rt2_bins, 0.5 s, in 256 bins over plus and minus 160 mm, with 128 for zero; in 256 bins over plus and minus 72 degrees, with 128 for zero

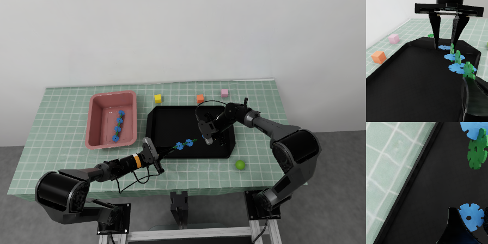R 285 -105 100, 5 38 -92, 91 35 20, 31. L 211 55 147, 39 -87 -30, -92 -37 -13, 1. Camera -111 20 932, 49 -3 -87, -8 -100 -1

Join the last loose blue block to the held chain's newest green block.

0 128 132 129 127 130 128 192 128 128 128 128 128 128 255
